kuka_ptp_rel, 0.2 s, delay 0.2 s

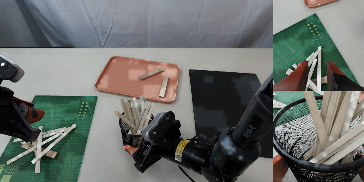R joints 45 116 -21 -6 -64 2, 253 -17 36, 57 69 -45, 77 -64 -1, 87. L joints -14 53 -32 -1 36 12, 225 208 180, 59 -21 -78, -50 -85 -15, 21. Camera -12 -14 483, 70 1 -72, 0 -100 -1

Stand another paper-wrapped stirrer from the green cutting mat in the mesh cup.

R: GRIP(78.1)
L: PTP_REL {A1 -0.33, A2 9.17, A3 -1.17, A4 -0.02, A5 -0.06, A6 -0.19}
L: GRIP(21.5)
